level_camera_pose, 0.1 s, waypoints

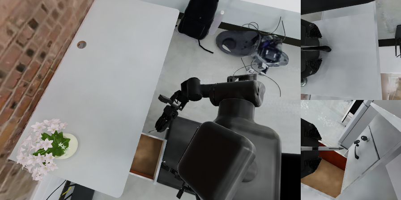R 50 914 85, -56 39 -73, -35 68 64, 8. L 90 1149 -159, -84 35 42, -31 -94 16, 9. Camera 778, 0 96 29, 100 0 0
R512728271444539427465568564008 L523787210416535542469406516009

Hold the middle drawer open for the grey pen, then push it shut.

R502753255444548432477569568000 L523788210416535542468406516000
